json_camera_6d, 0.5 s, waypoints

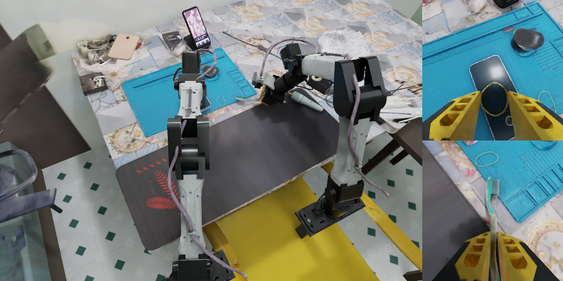R 195 -159 1032, -52 34 78, 16 -86 48, 9. L -73 -192 1021, -7 -12 99, 100 -5 6, 41. Camera 826, 1 -52 -85
{"right": {"position": [0.195, -0.159, 1.032], "rotation": [-0.838, -0.372, -0.399, 0.157, -0.865, 0.477], "gripper": 0.009}, "left": {"position": [-0.073, -0.192, 1.021], "rotation": [-0.043, -0.991, -0.125, 0.997, -0.051, 0.061], "gripper": 0.041}}

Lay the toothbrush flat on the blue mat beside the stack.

{"right": {"position": [0.191, -0.164, 1.009], "rotation": [-0.815, -0.372, -0.443, 0.148, -0.875, 0.462], "gripper": 0.000}, "left": {"position": [-0.068, -0.187, 1.037], "rotation": [-0.020, -0.994, -0.105, 0.999, -0.024, 0.036], "gripper": 0.037}}
